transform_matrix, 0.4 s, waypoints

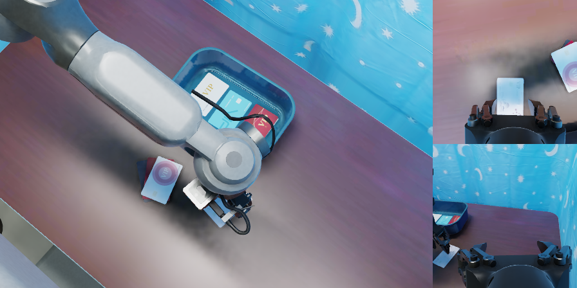R 295 -335 228, 78 22 -59, 27 -96 0, 89. L 358 -71 43, -1 1 -100, 14 99 1, 59. Camera 166 -211 1092, 24 20 -95, 64 -77 0
right matrix: 0.566 0.272 0.778 0.295 0.158 -0.962 0.221 -0.335 0.809 -0.002 -0.587 0.228; gripper: 0.089
left matrix: -0.990 0.140 -0.010 0.358 0.139 0.990 0.009 -0.071 0.011 0.007 -1.000 0.043; gripper: 0.059

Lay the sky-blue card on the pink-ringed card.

left matrix: -0.989 0.150 0.000 0.402 0.150 0.989 -0.007 -0.047 -0.001 -0.007 -1.000 0.103
